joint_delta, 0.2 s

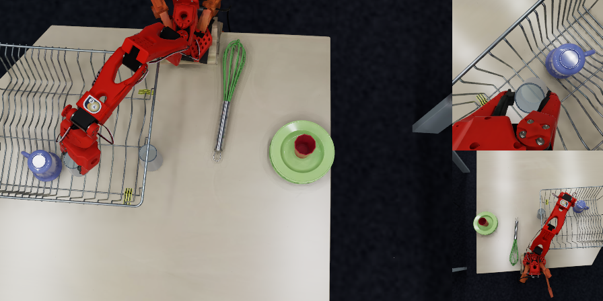R joints 29 40 -41 70 -98, 267 -165 97, 33 -17 -93, -62 -78 -8, 36. Camera 468 140 1262, -22 -2 -98, -13 99 1

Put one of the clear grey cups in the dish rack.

R515526562429501464
